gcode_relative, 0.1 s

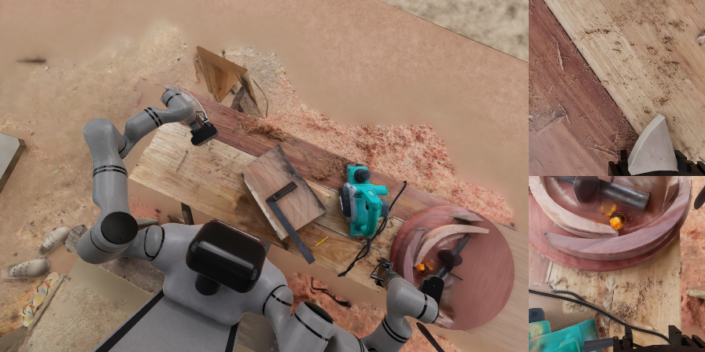R 148 -508 162, 3 -24 -97, -99 -14 0, 49. L 356 322 19, 0 0 -100, -82 57 0, 62. Camera 213 -33 1004, 8 4 -100, 42 -91 0

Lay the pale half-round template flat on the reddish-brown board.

T1 G91 G1 X0.0 Y0.0 Z0.0 A0.0 B0.0 C0.0 S50.0
T2 G91 G1 X0.3 Y-0.2 Z0.7 A0.0 B0.0 C0.0 S59.2
